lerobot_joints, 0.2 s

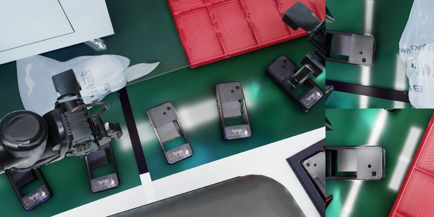R joints -55 -66 78 -88 -69 68 6, 366 -444 95, 0 0 -100, 42 -91 0, 92. L joints -64 44 -101 -108 147 11 69, 327 113 113, 0 0 -100, 11 -99 0, 92. Camera 145 0 907, 27 -8 -96, -27 -96 0
{"right_j1.pos": -54.8, "right_j2.pos": -65.9, "right_j3.pos": 78.1, "right_j4.pos": -87.8, "right_j5.pos": -68.7, "right_j6.pos": 67.7, "right_j7.pos": 6.3, "right_grip.pos": 86, "left_j1.pos": -64.1, "left_j2.pos": 43.8, "left_j3.pos": -101.0, "left_j4.pos": -108.5, "left_j5.pos": 146.6, "left_j6.pos": 10.7, "left_j7.pos": 69.1, "left_grip.pos": 86}

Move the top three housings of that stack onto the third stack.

{"done": true}
